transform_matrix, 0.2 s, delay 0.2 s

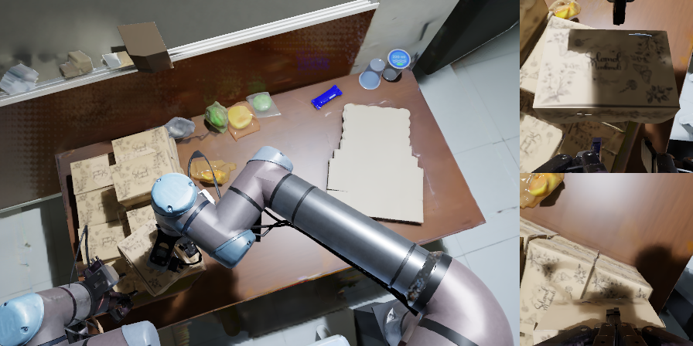R 382 220 222, -9 21 -97, -92 -39 0, 0. L 320 367 199, 11 -28 -95, -93 -37 0, 45. Camera 215 66 1146, 28 -9 -95, -30 -96 0
right matrix: 0.377 -0.922 -0.087 0.382 -0.899 -0.387 0.207 0.220 -0.224 0.000 -0.975 0.222; gripper: 0.000
left matrix: 0.354 -0.929 0.111 0.320 -0.886 -0.371 -0.279 0.367 0.300 0.001 -0.954 0.199; gripper: 0.045

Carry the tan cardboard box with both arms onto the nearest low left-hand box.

right matrix: 0.377 -0.922 -0.088 0.383 -0.898 -0.387 0.208 0.216 -0.226 0.000 -0.974 0.213
left matrix: 0.367 -0.923 0.115 0.322 -0.883 -0.384 -0.269 0.357 0.292 -0.003 -0.956 0.196
